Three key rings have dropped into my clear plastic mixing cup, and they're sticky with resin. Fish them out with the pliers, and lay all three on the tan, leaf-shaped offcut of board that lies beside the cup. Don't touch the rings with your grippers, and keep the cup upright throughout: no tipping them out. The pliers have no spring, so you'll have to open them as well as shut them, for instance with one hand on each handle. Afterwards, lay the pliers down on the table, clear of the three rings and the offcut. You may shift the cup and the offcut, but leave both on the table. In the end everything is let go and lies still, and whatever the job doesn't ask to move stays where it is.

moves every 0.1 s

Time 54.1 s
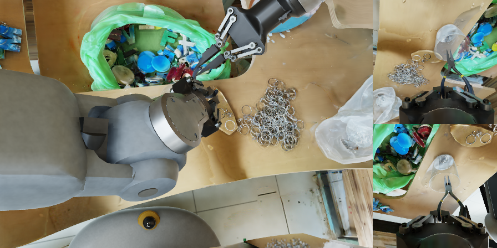C568 R541638316443570458560500420007e643538299 L551639308553570548441489580008e428551263

R498508505 L500509505
R499508505501499501494 L500510504
R499507504 L500509504501499500493
R498507503501499501494 L500508503
R498507503 L500508503
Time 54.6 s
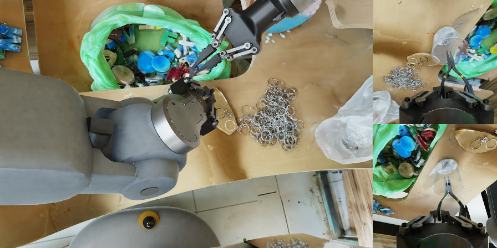C568 R541642318443570458561502421007e642541300 L550643310551570550440487579008e430553266

R498506503 L500507503500499500493
R499506502501499500494 L501507502
R499505501 L501506501
R499505501 L501506501
R499505501 L501506501500499500493
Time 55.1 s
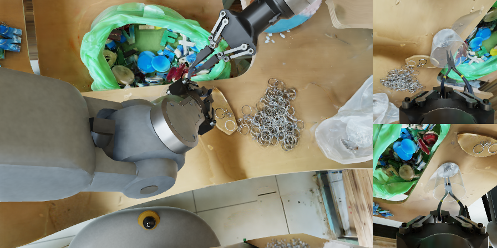C568 R540645318444571458562503422007e640542301 L550646311550570551439487578008e431555268

R499505501500499501494 L501506501
R498504501 L501505501
R499504501 L501505501
R499504501 L501505501501499500493
R499504501 L501505501
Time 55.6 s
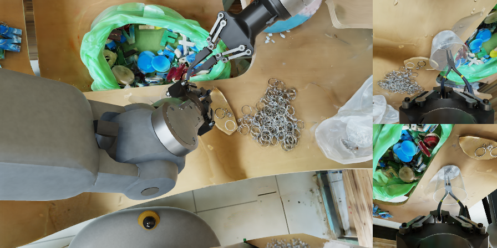C568 R540647319444570457563503422007e640544302 L550649311549570552438486577008e432556269

R499504500501499501494 L501505500
R499504501 L501505501
R499504501e495500502 L501505501
R499503500 L501504500
L502502500
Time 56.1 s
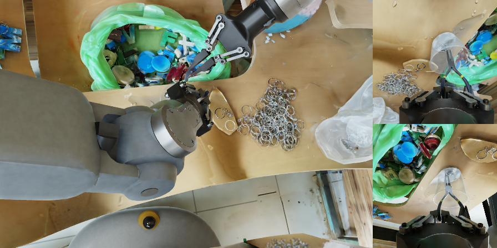C568 R540649319443570457563504423007e639544303 L550651311549570552438486577008e432558270

hold
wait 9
R497501500499500500494 L499502499
R496504500 L498504499501500501493
R497506500 L498506499
R498506500 L500506499
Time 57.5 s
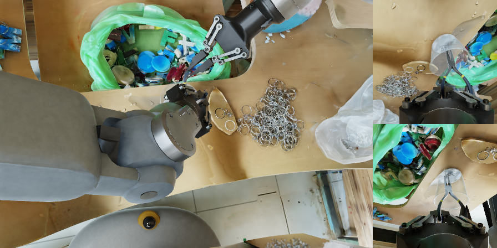C568 R540651319444570457563503423007e637545303 L550653311548570553438485577008e433559271

R499505500 L500506500
R499505500 L500505500
R499504500 L500504500
R499503500 L500503500
R499501499502500501494 L499501501498500498493
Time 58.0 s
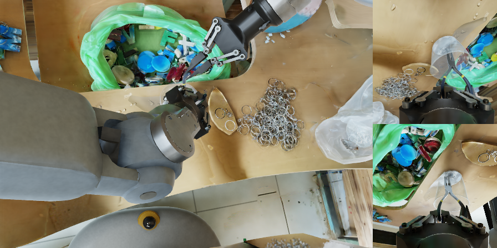C568 R540652319444571457563504423007e638546304 L550654311549570553438486577008e433560271

R500499497504500503494 L498499502495500496493
R501498496504500504494 L498498502495500496493
R501499496504500504494 L498498502496500497493
R501499497502499502494 L498499502498500498493
R502500497 L498499503
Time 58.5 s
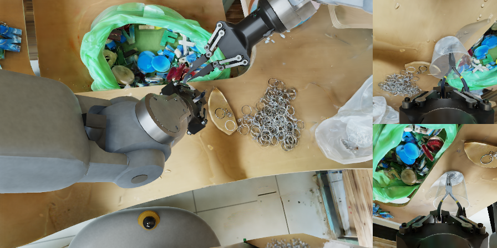C568 R541652318440570461563511423007e641545302 L550654312552570548437494578008e430558268

R501499497e507505498 L498499503
R501499498e507506497 L497499503
R501500497 L497499502
R501500497 L497499502
R501500497 L497499502
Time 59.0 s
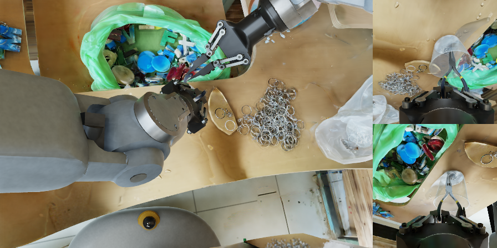C568 R541651319440570461563511423007e643547301 L550653312553570548438494578008e430558267

R501500497 L497499502
R501499497 L497498501
R500498497 L497498501
R499493497 L496492502
R499488497 L495487502
R499485498500502500494 L495484502500501500493
